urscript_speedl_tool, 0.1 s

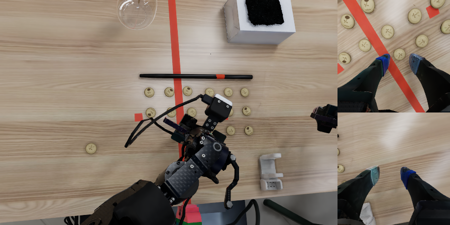R 521 609 158, 8 87 48, 98 0 -17, 33. L 220 671 116, 20 91 37, 89 -1 -46, 33. Camera 701, 22 95 22, 97 -23 0

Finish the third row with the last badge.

speedl(in_tool([0.000, 0.000, 0.000, 0.00, 0.00, 0.00]), a=5) # right
rq_move(163) # right
speedl(in_tool([-0.061, -0.094, -0.059, 0.10, 0.02, -0.25]), a=5) # left
rq_move(163) # left
